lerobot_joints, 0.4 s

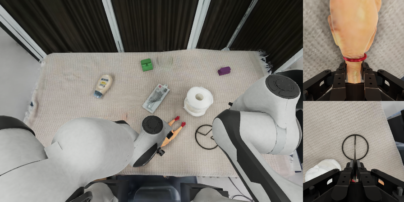R joints 1 -39 -7 -166 -5 126 68, 308 -277 227, 0 1 -100, -91 42 0, 6. L joints -34 7 -11 -163 -6 166 -40, 239 10 26, -8 2 -100, -68 -73 5, 25. Camera 118 -14 888, 40 4 -92, 4 -100 -3
{"right_j1.pos": 1.1, "right_j2.pos": -39.4, "right_j3.pos": -7.2, "right_j4.pos": -165.8, "right_j5.pos": -4.8, "right_j6.pos": 126.5, "right_j7.pos": 68.3, "right_grip.pos": 7, "left_j1.pos": -34.1, "left_j2.pos": 7.0, "left_j3.pos": -10.6, "left_j4.pos": -162.8, "left_j5.pos": -6.4, "left_j6.pos": 165.7, "left_j7.pos": -40.1, "left_grip.pos": 29}

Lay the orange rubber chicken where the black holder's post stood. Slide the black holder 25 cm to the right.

{"right_j1.pos": 1.0, "right_j2.pos": -39.5, "right_j3.pos": -8.1, "right_j4.pos": -166.0, "right_j5.pos": -6.3, "right_j6.pos": 126.5, "right_j7.pos": 67.3, "right_grip.pos": 0, "left_j1.pos": -34.1, "left_j2.pos": 9.0, "left_j3.pos": -10.8, "left_j4.pos": -161.3, "left_j5.pos": -5.5, "left_j6.pos": 166.1, "left_j7.pos": -41.4, "left_grip.pos": 0}
